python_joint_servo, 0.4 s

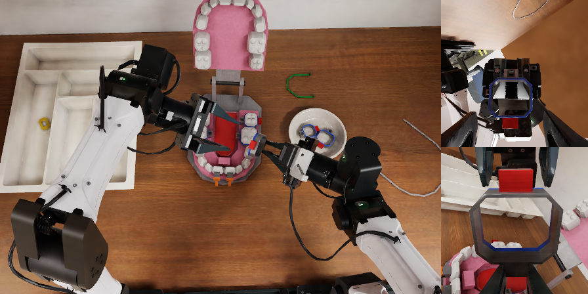R joints 8 66 26 23 -50 -42, 297 -77 222, 51 84 -19, 80 -38 47, 15. L joints -18 102 92 -65 64 -74, 307 -1 266, -18 -89 -42, 80 -37 46, 51. Camera 32 30 906, 36 -2 -93, -3 -100 1
right.servo_j([0.133, 1.157, 0.462, 0.405, -0.878, -0.735])
right.gripper.move(0.015)
left.servo_j([-0.318, 1.785, 1.599, -1.139, 1.117, -1.285])
left.gripper.move(0.051)

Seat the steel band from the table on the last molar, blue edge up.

right.servo_j([0.134, 1.154, 0.463, 0.401, -0.871, -0.735])
right.gripper.move(0.000)
left.servo_j([-0.323, 1.763, 1.583, -1.135, 1.133, -1.291])
left.gripper.move(0.052)
